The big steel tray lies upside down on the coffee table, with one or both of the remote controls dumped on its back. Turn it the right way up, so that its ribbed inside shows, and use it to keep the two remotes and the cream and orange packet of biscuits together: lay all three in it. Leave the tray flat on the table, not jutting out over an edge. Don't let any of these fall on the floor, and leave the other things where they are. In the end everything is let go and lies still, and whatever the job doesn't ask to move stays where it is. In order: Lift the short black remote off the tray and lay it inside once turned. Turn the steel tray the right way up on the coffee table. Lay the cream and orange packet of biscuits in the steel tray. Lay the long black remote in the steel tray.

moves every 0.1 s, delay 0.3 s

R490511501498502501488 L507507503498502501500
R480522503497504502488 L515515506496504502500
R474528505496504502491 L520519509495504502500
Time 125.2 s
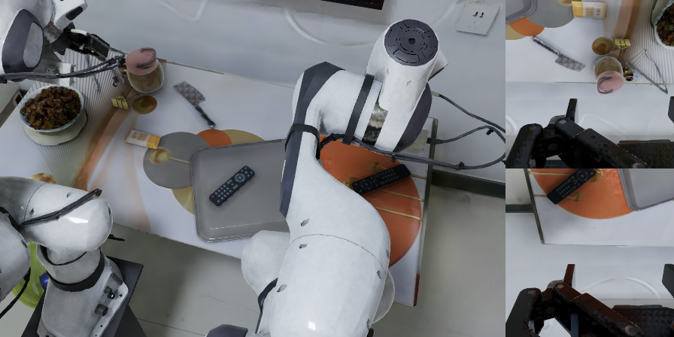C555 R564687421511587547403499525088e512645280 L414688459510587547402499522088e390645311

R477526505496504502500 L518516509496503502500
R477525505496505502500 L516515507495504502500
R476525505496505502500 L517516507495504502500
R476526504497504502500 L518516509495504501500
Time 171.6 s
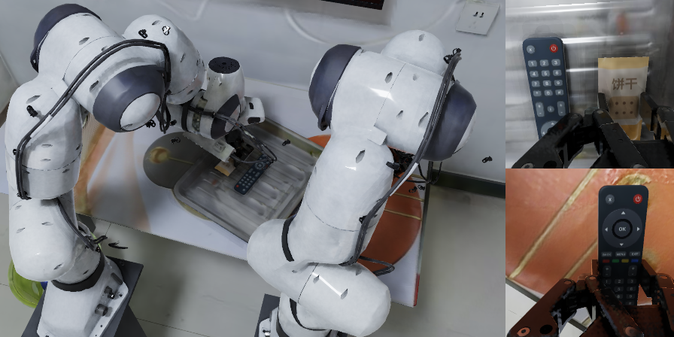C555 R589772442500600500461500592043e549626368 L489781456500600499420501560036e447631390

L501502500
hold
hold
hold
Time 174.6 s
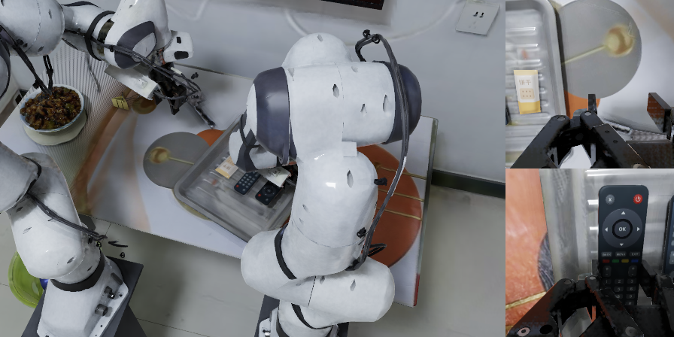C555 R519775435501600500420501561042e529621363 L448741470501600500420501560054e396619378

R500512502
R500509503
R499507502
R498508502
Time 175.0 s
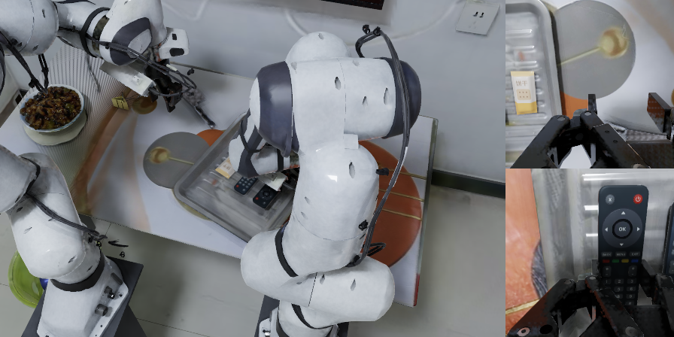C555 R518778435501600500420501560042e530623366 L447740470500600500420501560054e395619378

R499506502
R500505502
R500505501
R499505501
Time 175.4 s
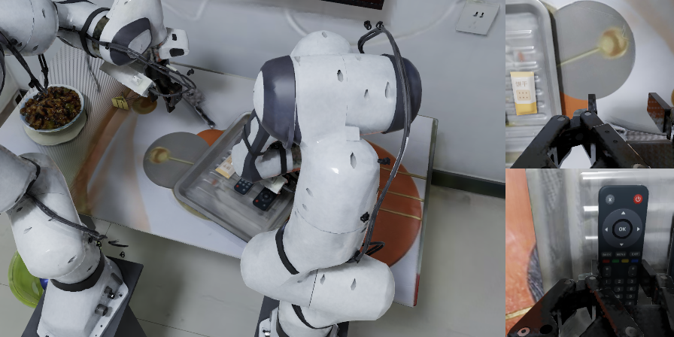C555 R518781435501600500420501560042e531624370 L446740470500600499420501560054e395619378

R499503502
R499500502
hold
hold
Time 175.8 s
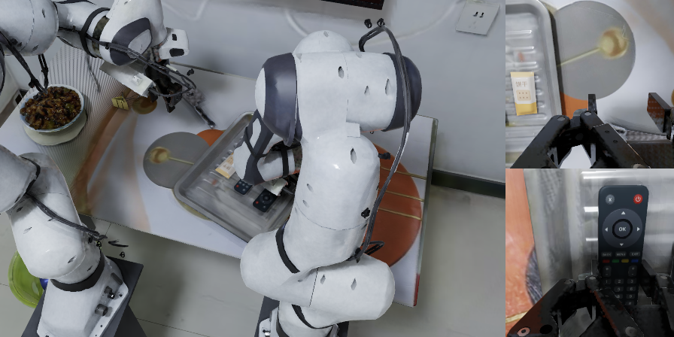C555 R518783435501600500420501560042e532625372 L446740470500600499420501560054e395619378

hold
R500500501500500500518
R500498501500500500518
R501475500500499500518
R502452499500499500512
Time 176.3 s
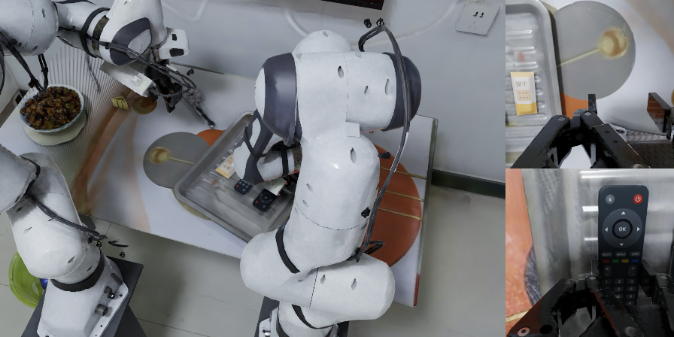C555 R518783435501600500420500560042e531624370 L446740470500600499420501560054e395619378

R507439494
R509444491
R513450492
R513448493
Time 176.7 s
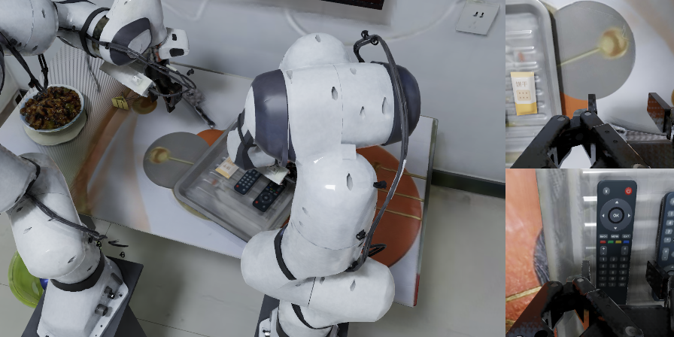C555 R519769436501600501420500560061e527621358 L446740470500600499420501560054e395619378

R512446492
R513447492
R508471495
R501493498
